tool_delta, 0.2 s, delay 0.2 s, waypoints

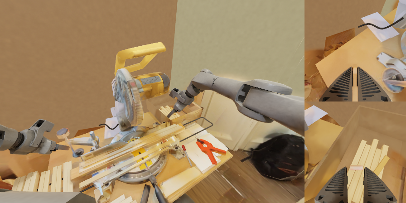R 127 569 686, -36 89 28, 60 0 80, 51. L -461 565 411, 11 86 50, 98 0 -21, 12. Base. Camera 636, 0 55 84, 100 0 0

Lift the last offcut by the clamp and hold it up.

R502497498500501500501 L494499479482503531495 B500500500
